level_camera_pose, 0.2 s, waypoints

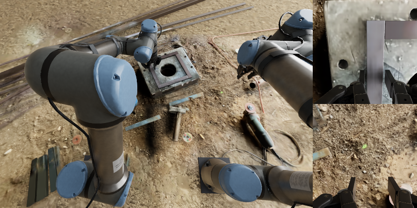R 452 588 389, 0 100 0, 100 0 -4, 49. L -38 733 555, -1 100 -1, 93 1 37, 32. Camera 820, -1 93 37, 100 1 0
R613647347500600500600500496049 L491683389499600499593501537032

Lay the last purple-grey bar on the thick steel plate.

R613647347500600500600500497048 L491680389500600499593500536048
